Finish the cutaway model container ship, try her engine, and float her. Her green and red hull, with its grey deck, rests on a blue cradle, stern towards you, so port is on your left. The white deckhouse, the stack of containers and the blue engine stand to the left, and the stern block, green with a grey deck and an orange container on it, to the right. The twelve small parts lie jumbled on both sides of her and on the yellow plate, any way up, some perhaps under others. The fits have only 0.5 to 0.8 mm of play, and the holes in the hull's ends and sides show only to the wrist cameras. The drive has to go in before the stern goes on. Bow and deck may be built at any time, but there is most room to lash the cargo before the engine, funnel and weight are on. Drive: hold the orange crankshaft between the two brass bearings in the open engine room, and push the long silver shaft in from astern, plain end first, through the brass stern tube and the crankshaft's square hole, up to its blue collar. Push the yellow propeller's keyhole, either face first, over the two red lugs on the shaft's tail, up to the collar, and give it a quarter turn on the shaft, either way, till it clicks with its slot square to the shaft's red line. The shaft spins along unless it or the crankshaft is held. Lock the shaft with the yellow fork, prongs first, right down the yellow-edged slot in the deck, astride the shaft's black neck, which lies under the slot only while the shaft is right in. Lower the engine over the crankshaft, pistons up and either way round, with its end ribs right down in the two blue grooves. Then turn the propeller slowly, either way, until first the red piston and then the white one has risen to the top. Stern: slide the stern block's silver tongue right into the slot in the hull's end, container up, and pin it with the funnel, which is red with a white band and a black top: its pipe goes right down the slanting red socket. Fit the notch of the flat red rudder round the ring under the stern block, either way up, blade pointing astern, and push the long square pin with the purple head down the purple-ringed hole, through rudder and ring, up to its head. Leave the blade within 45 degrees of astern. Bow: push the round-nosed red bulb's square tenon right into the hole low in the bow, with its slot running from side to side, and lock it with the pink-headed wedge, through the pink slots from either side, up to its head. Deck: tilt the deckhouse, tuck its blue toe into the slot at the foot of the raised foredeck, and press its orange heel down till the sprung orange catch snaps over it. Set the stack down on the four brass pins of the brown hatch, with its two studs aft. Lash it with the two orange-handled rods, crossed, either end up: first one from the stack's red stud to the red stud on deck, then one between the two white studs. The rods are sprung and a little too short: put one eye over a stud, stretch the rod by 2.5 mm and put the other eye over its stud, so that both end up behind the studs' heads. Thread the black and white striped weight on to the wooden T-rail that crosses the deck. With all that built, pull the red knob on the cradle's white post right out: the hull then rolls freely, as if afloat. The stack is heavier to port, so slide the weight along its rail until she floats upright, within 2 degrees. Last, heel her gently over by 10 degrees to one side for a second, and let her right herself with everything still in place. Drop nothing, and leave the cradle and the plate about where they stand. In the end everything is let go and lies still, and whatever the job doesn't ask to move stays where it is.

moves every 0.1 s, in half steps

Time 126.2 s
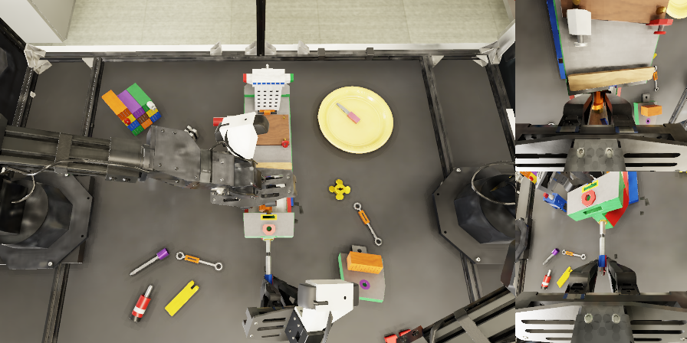C571 R504649249466568565590544502013 L504651288534594505594466502013

R501502510
R500502508
R500502511
R501502510
R500502511
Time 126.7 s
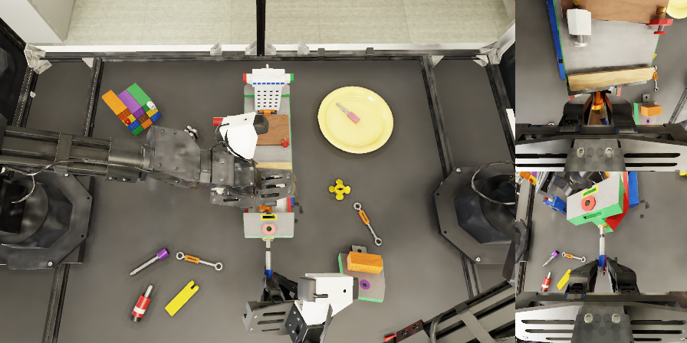C571 R504649252466568565590544502013 L504651288534594505594466502013

R501504510
R501502510
R498502510
R498502510
R500502511
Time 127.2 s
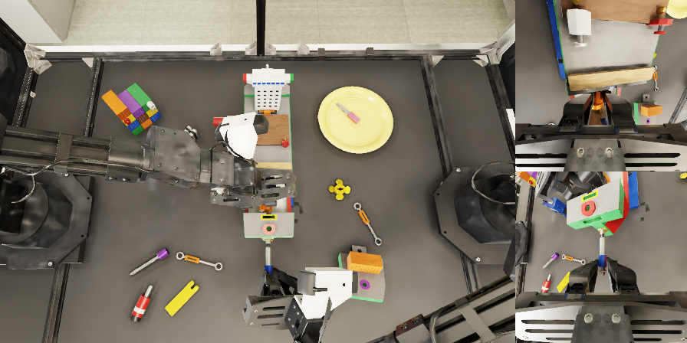C571 R504649253466568565590544501013 L504651288534594505594466503013

R502502511
R500502511
R500502508
R501502504
hold
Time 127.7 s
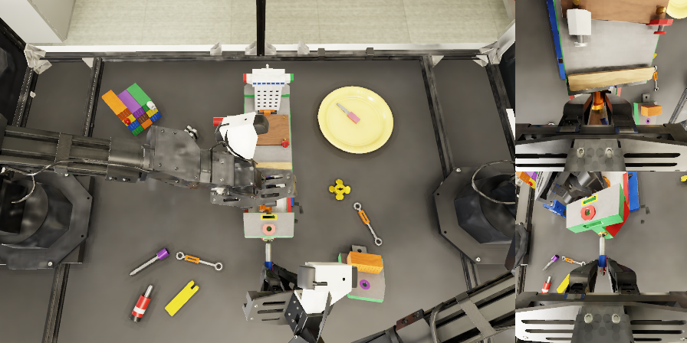C571 R504649255466568565590544502013 L504651288534594505594466503013

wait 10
R500502503 L500500500501500501514
R500502506 L501500501501500501510
R500502506 L501500501501500501507
R498502507
R498500510
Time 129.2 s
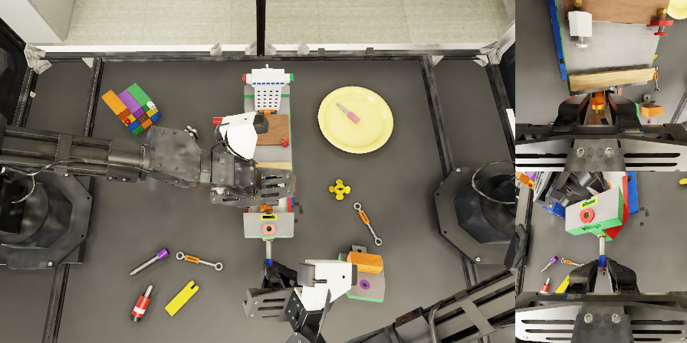C571 R504650256466568565590543502013 L504651288533594505594467502022

R497498514
R498498513
R498498513
R499500517
R500500514
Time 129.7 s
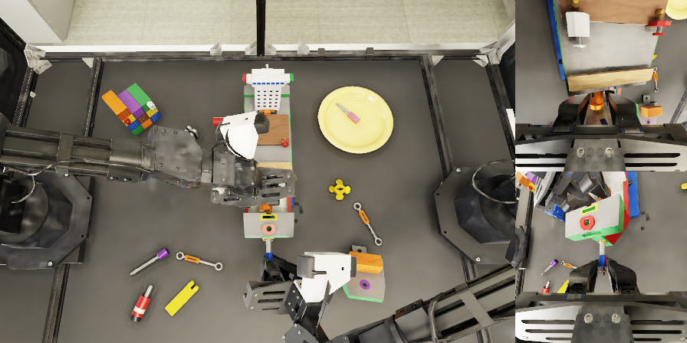C571 R504650259466567566590544502013 L504651288533594505594467502022

R500500511
R498498513
R498500513
R498500510
R500500508
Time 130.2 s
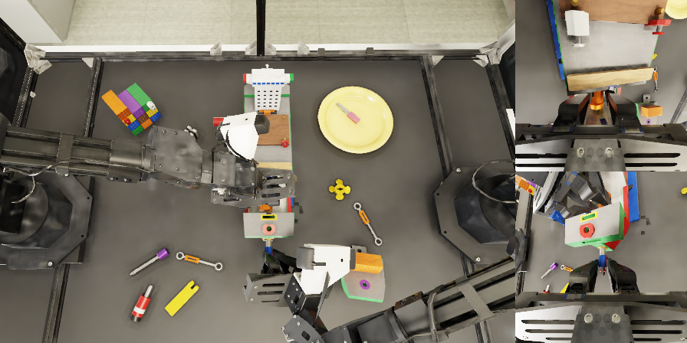C571 R504650262466567566590544502013 L504651288533594505594467502022

R498498507
R498500510
R498500510
R498500510
R500500511
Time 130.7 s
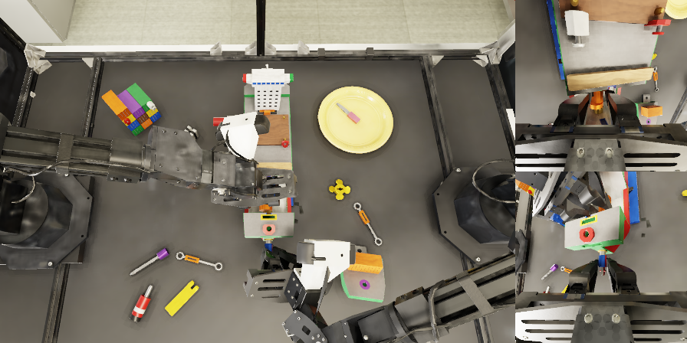C571 R504649263466568565590544502013 L504651288533594505594467502022

R500500514
R500502514
R500500511
R498500507
R498502504
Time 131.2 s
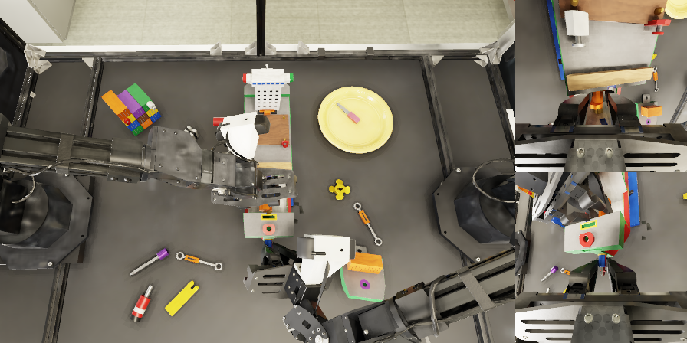C571 R504649265465568565590544502013 L504651288533594505594467502022

R498500507
R498500507
R500500506
R500500506
R498500507
R498500507
R498500504
R500500497500500500522 L500500500500500500478
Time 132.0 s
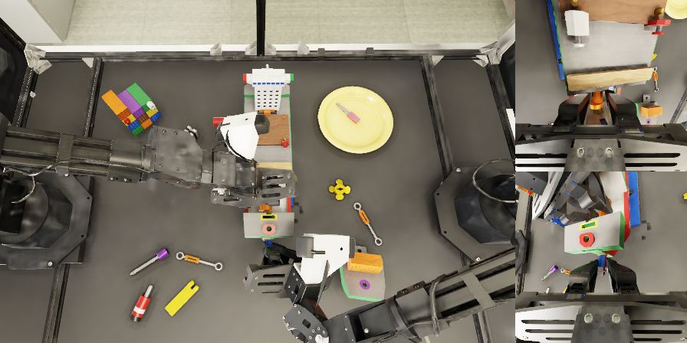C571 R504649265465568565590544502015 L504651288533594505594467502018

R499498487500500500522 L500500500500500500478
R500500486500500500517 L499500499500500500488
R501500477 L500500500499500499488
R500492462497494503500 L500500500499500499488
R500482450496494504500
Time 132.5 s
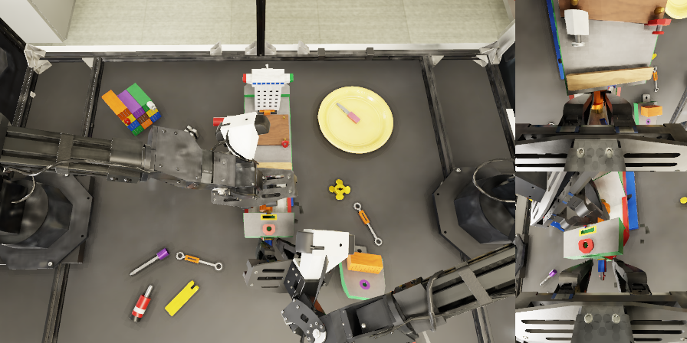C571 R504649267467568566590543500033 L505651288533594505594467502013

R506470442496494504500
R511460438497494506500
R525454430496494501528
R535452423494494497528
R574464433489496480517
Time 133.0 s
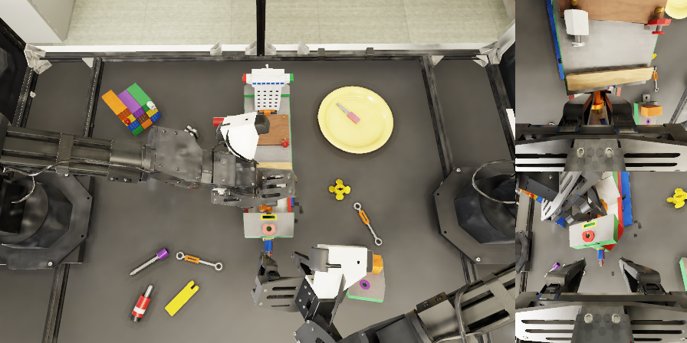C571 R509642259469570564592540500060 L505651288533594505594467502013

R611480449484496466500
R622508498480500461500
R620532541480502461500
R601546573483502467500
R588554591484504471500
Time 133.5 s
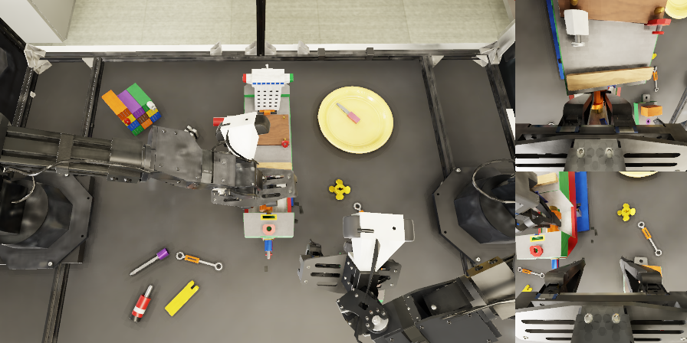C571 R532644267491583555599514496062 L505651288533594505594467502013

R571556587488502478500
R558554580489500483500
R543550567493498487500
R531548556496498490500
R520542536497498491500
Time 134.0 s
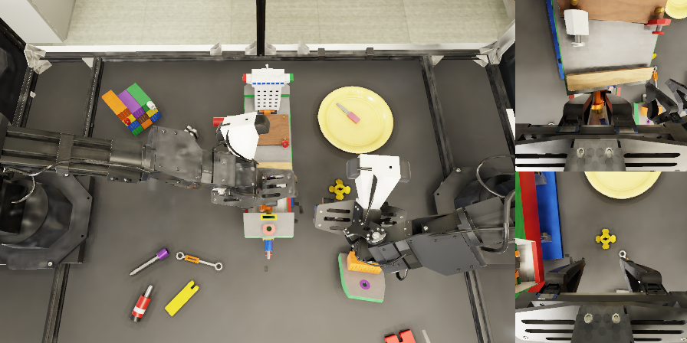C571 R542654286501587550600503493062 L505651288533594505594467502013

R515536525497498494500
R508526506
R506520495
R502514487
R502514487502496496500
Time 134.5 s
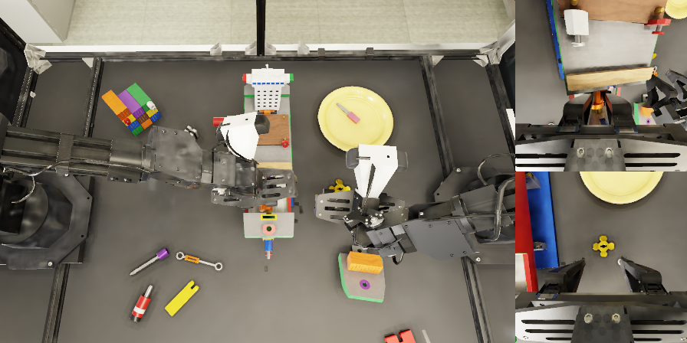C571 R543656290502587549600502493062 L505651288533594505594467502013

R502512487
R500510489
R502506490
R502504493
R500502494
